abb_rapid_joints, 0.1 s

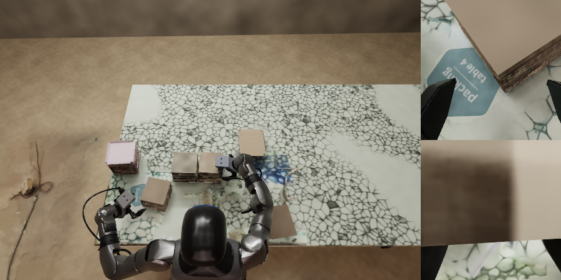R joints -77 -32 49 46 3 16 69, 383 -70 45, 13 48 -87, 99 -7 11, 74. L joints 8 57 29 5 -18 14 -71, 229 295 64, 54 -52 -66, -73 -69 -6, 82. Camera -119 -7 1107, 53 0 -85, 0 -100 0
T_ROB_R: MoveAbsJ [-76.6,-32.4,48.8,46.3,3.5,16.3,69.4], vmax, fine, tool0;
T_ROB_R: g_MoveTo 73.8;
T_ROB_L: MoveAbsJ [8.5,57.5,29.4,4.6,-18.4,14.3,-71.3], vmax, fine, tool0;
T_ROB_L: g_MoveTo 81.8;

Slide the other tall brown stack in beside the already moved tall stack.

T_ROB_R: MoveAbsJ [-77.3,-32.0,49.3,45.0,2.9,16.7,69.2], vmax, fine, tool0;
T_ROB_R: g_MoveTo 72.6;
T_ROB_L: MoveAbsJ [8.5,57.5,29.3,4.6,-18.5,14.3,-71.2], vmax, fine, tool0;
